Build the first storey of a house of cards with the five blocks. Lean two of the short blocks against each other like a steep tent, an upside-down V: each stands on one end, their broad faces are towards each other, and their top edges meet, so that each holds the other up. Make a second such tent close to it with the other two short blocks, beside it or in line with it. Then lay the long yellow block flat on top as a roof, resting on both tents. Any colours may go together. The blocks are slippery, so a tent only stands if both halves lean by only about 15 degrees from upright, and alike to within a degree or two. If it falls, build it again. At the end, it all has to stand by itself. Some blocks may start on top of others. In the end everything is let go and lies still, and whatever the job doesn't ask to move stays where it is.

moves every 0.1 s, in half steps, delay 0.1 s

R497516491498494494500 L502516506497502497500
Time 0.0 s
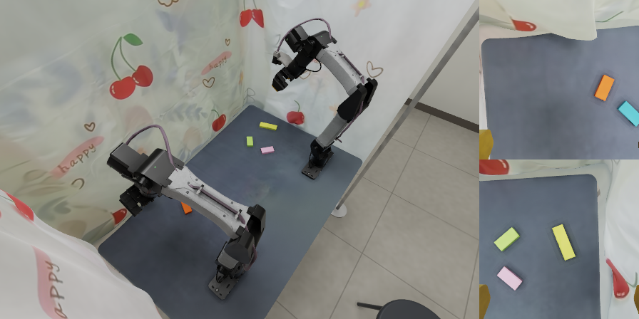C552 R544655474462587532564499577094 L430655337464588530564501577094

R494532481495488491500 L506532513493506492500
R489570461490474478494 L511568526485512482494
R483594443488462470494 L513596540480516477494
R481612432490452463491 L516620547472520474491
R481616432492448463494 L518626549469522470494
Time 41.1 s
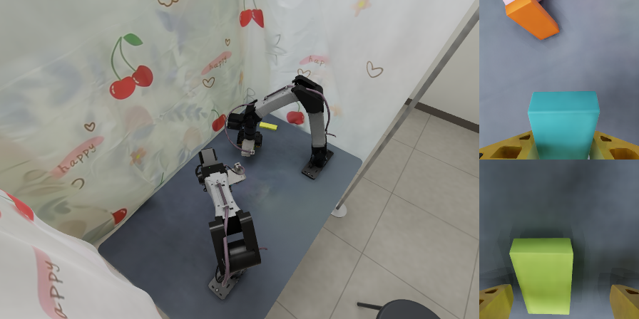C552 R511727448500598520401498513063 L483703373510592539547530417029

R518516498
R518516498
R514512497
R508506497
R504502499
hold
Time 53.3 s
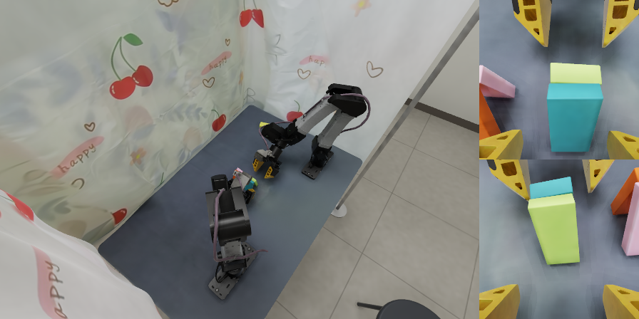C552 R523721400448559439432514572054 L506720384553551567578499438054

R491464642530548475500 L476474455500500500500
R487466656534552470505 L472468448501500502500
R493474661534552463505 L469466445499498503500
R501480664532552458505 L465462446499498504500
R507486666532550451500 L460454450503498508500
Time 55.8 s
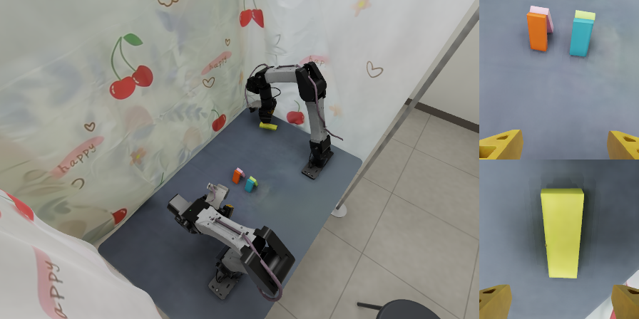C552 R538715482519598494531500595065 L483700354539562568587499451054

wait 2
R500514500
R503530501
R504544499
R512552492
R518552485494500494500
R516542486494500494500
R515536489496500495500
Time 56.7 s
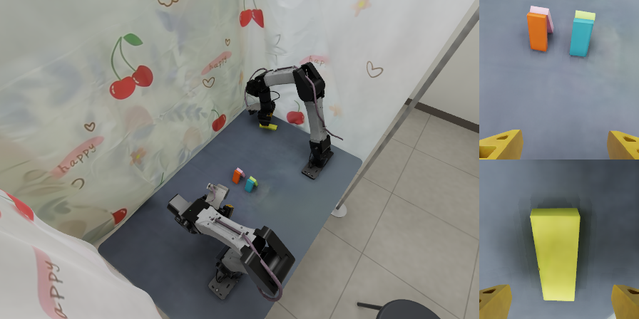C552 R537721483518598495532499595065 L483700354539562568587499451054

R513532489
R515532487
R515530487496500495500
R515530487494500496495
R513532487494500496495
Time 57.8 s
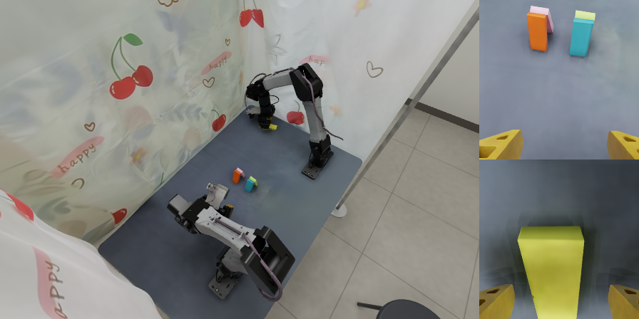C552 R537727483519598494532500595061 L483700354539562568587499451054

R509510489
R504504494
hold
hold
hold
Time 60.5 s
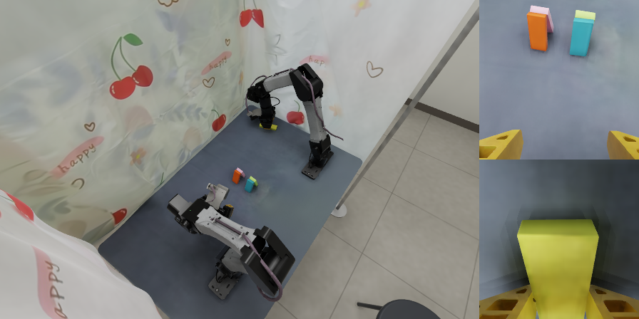C552 R539729482520598493532500595029 L483700354539562568587499451054

R488446483
R472430474506504506500
R453424442510510509500
R436430412510516511500
R431442388508522510500
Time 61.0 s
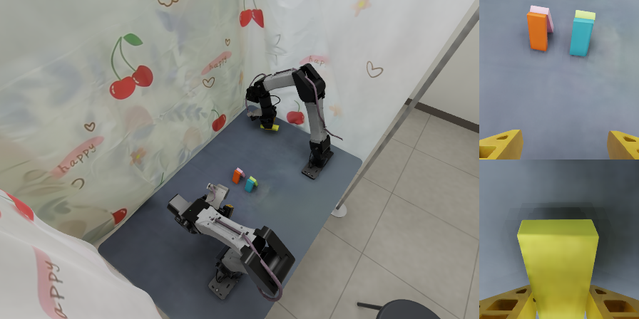C552 R538721473523597491532501595029 L483700354539562568587499451054

R438452373503526508500
R445458367501530504500
R446458366501532504500
R446458366502534506500
R445454367500536506500
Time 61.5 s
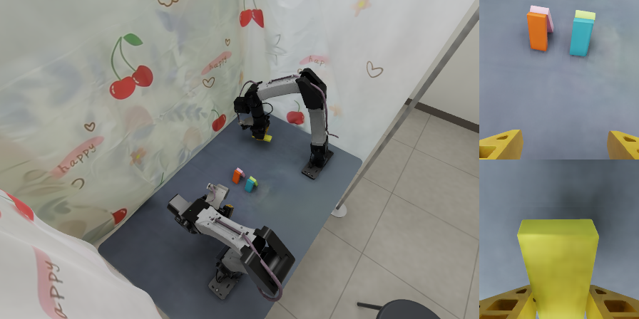C552 R527714447522597491540499592029 L483700354539562568587499451054

R438450367501536508500
R430444367501536510500
R427446366501534510500
R432452367500534506500
R436462367499534503500
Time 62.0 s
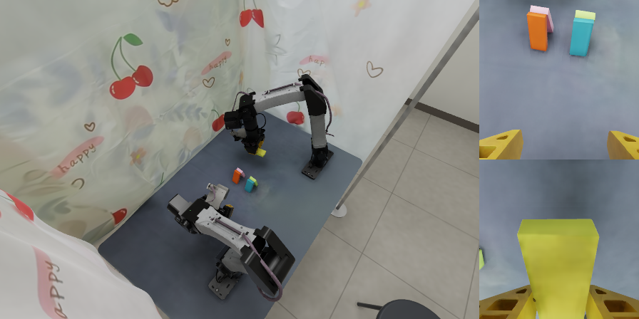C552 R517707419519598490552499586029 L483700354539562568587499451054

R439468369499534503500
R445478388499530503500
R454488408499526503500
R468498443500520500500
R476502466500514500500
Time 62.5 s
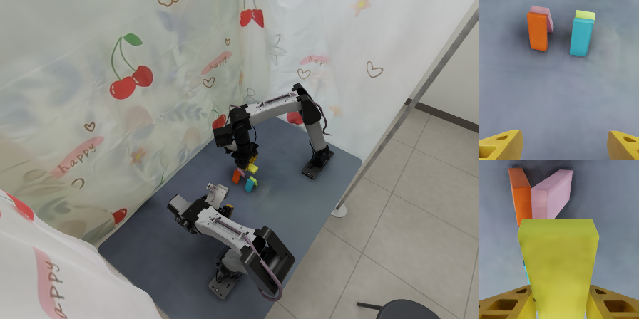C552 R508704396517598487562499578029 L483700354539562568587499451054

R481498481501508502500
R481494487
R481492487
R482492489
R482492489
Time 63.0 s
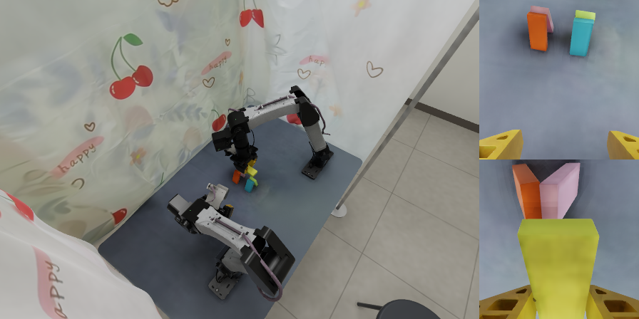C552 R507705394518598487566498575029 L483700354539562568587499451054

R482492489
R487494492
R494496496
hold
hold
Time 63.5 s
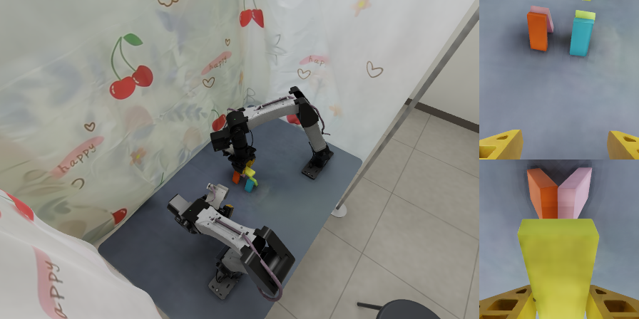C552 R505704392515598487566500575029 L483700354539562568587499451054

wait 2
R500508500
R501514497
R501524497
R505532496
R510536499
R515536501502500493500
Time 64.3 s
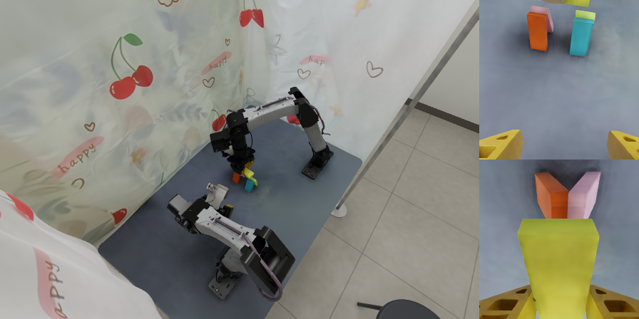C552 R504705391513598486566501575029 L483700354539562568587499451054

R513534502502500493500
R514532504500500494500
R514530504500500494500
R514530504500500494500
R511526502
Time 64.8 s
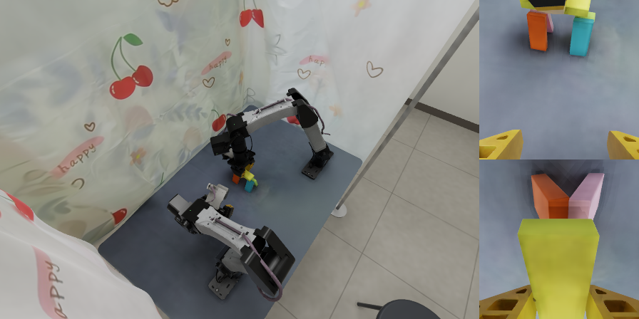C552 R504709391514598487566501575029 L483700354539562568587499451054

R514524504500500494500
R514520504
R514518504
R512516504
R512516504
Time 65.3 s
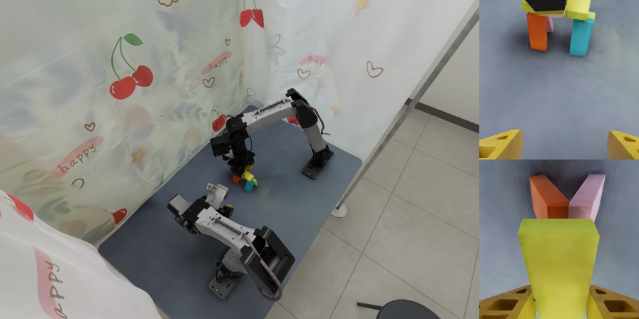C552 R504710391515598487566500575029 L483700354539562568587499451054

R509512503
R505506503
hold
hold
hold
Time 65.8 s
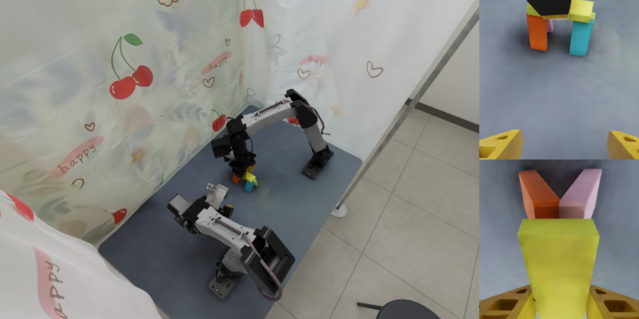C552 R506712391517598487566499575029 L483700354539562568587499451054

hold
R500500500500500500518
R500500500500500500518
R500500500500500500511
hold
hold
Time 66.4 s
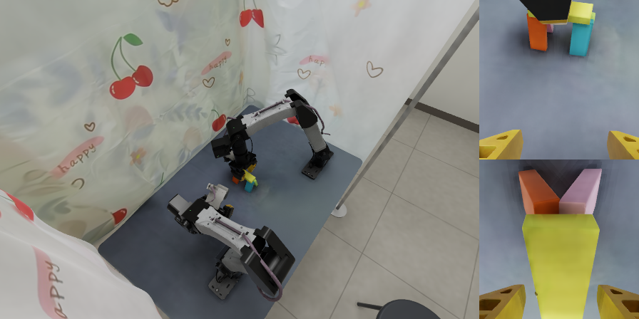C552 R506712391517598487566499575046 L483700354539562568587499451054

hold
R500496500
R500494500
R500484500
R497474499
R496456499
R489440498500500506500
R484428497499500509500
R484424497499500509500
R484434497499500509500
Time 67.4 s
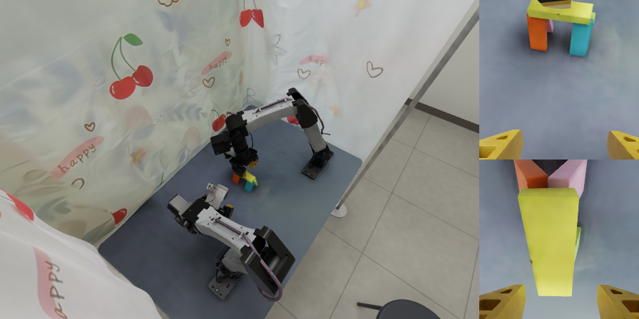C552 R507705392520597487566496575046 L483700354539562568587499451054

R484448497499500509500
R489468499498500507500
R489478499500500506500
R491484499
R491482499
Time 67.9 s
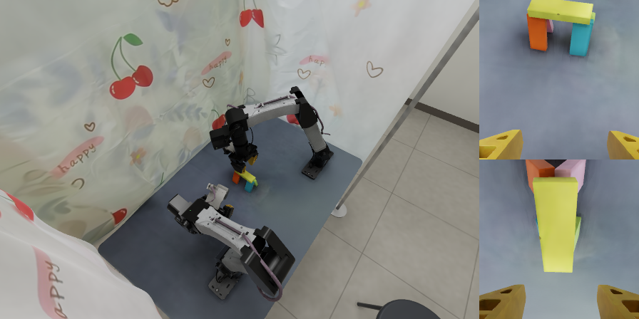C552 R506699392518597487566497575046 L483700354539562568587499451054

R491482499
R491484499
R492488501
R496492499
R498494501
hold
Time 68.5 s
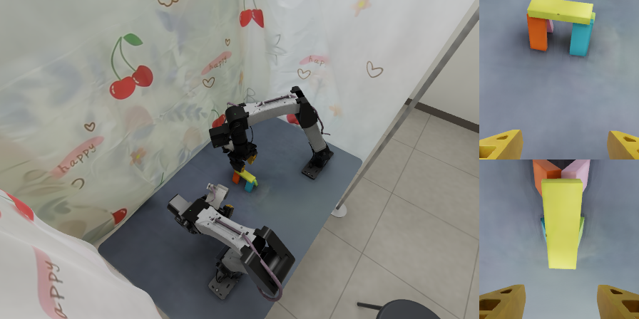C552 R505697391516598487566499575046 L483700354539562568587499451054

hold
hold
hold
hold
hold
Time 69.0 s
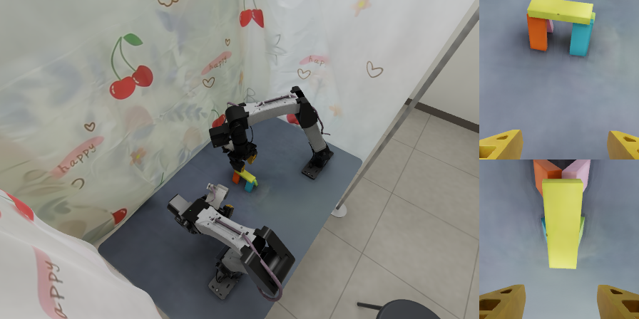C552 R505697391516598487566499575046 L483700354539562568587499451054

hold
hold
hold
hold
hold
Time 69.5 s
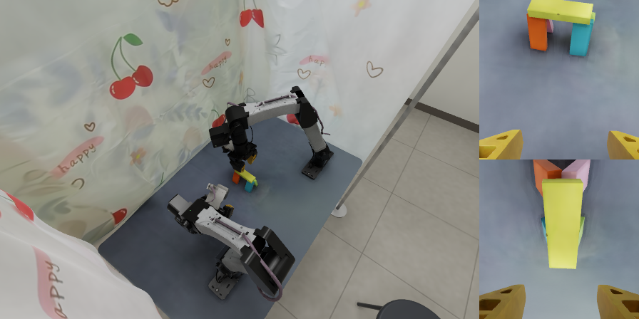C552 R505697391516598487566499575046 L483700354539562568587499451054

hold
hold
hold
hold
hold
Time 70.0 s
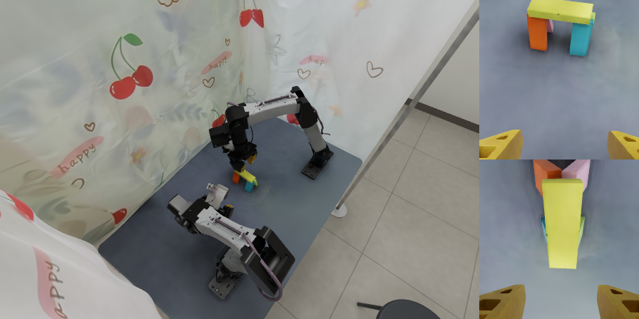C552 R505697391516598487566499575046 L483700354539562568587499451054

done
